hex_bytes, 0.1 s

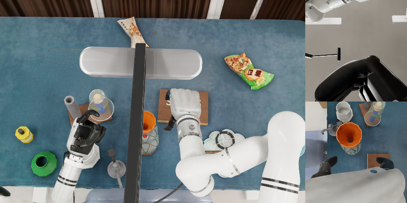R 43 957 395, -44 90 4, 5 -2 100, 88, tips -2 79 138, -11 156 146, -18 70 92, -34 75 80, -51 77 69. L -153 903 343, 50 -87 1, -2 0 100, 41, tips -1 94 123, 16 130 147, 20 69 88, 37 74 78, 53 77 69. Camera 1209, 0 91 42, 100 0 0

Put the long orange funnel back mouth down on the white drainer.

8457E781C80F81F7DF2ED800800800800800800800800800800800800800800800800800800800800800911800800800800800800800800800800800800800800800
